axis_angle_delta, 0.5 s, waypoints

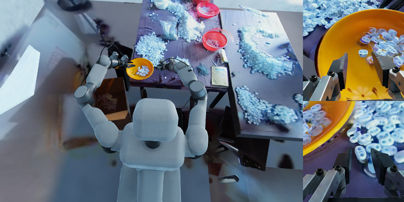R 796 11 9, 46 64 -61, 81 -59 0, 30. L 751 217 75, 48 -63 -62, -80 -60 -1, 35. Camera -180 2 1174, 46 2 -89, 7 -100 1

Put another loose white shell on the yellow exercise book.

right position: -0.1 0.0 -0.3; rotation: -0.36 0.79 0.50 0.3; gripper: 0.0
left position: 0.0 0.0 0.0; rotation: -0.28 -0.26 -0.92 0.1; gripper: 3.5
